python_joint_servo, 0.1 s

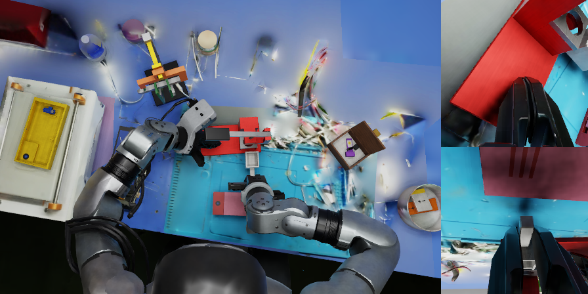R joints -46 -42 67 -28 -79 -14 79, 212 -65 28, 44 4 -90, -8 100 1, 10. L joints -56 35 -44 22 -50 52 -35, 287 17 19, 5 -71 -70, -71 -52 48, 0. Camera 159 8 873, 14 0 -99, 4 -100 1
right.servo_j([-0.796, -0.741, 1.173, -0.482, -1.371, -0.236, 1.373])
right.gripper.move(0.010)
left.servo_j([-0.979, 0.610, -0.768, 0.383, -0.871, 0.915, -0.607])
left.gripper.move(0.000)

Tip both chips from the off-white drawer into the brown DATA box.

right.servo_j([-0.790, -0.730, 1.188, -0.487, -1.380, -0.235, 1.372])
right.gripper.move(0.000)
left.servo_j([-0.978, 0.609, -0.769, 0.382, -0.873, 0.926, -0.596])
